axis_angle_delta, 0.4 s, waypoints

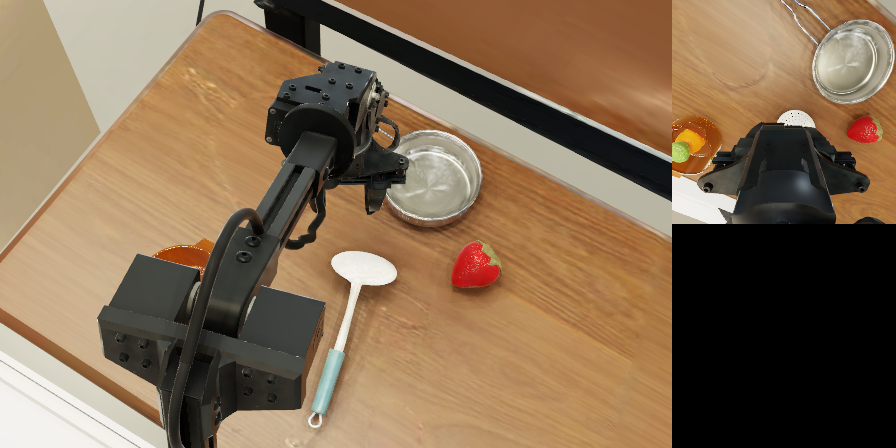R 325 81 99, -2 0 -100, 51 -86 -1, 36. Camera -22 -110 857, 38 22 -90, 50 -87 0

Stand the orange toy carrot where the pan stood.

position: -12.3 9.8 -1.4; rotation: -0.01 -0.02 1.00 11.7; gripper: 4.1
